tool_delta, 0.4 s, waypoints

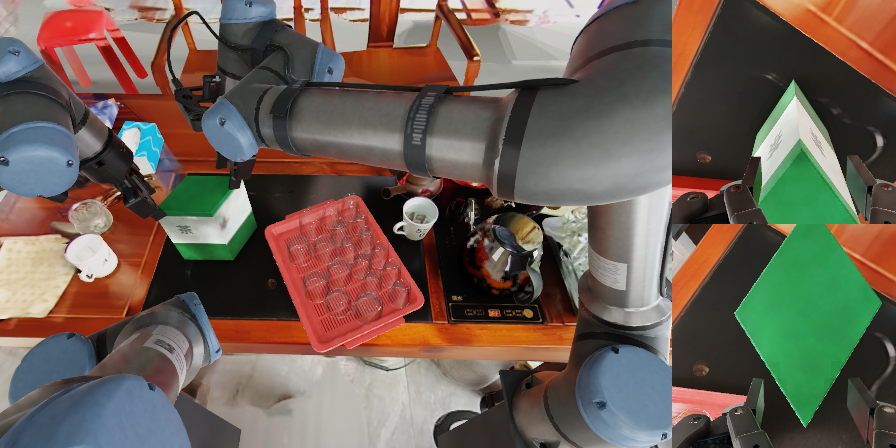R -214 552 501, -30 94 -19, -54 0 84, 58. L -340 554 433, 16 98 10, -53 0 85, 59. Camera 753, -1 82 57, 100 1 0

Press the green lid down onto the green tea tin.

R536502499500480500442 L572519452500499501501
